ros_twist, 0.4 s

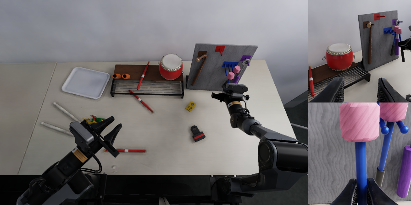R 440 -337 157, 93 -5 -36, -6 -100 0, 8. L 185 148 327, 77 -63 -11, -63 -77 -2, 31. Camera 0 0 850, 45 3 -89, 2 -100 -2

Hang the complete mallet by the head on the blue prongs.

right_twist: {linear: {x: 0.002, y: -0.001, z: -0.001}, angular: {x: 0.00, y: 0.00, z: 0.00}}
right_gripper: {position: 0.000}
left_twist: {linear: {x: 0.000, y: 0.000, z: 0.000}, angular: {x: 0.00, y: 0.00, z: 0.00}}
left_gripper: {position: 0.031}
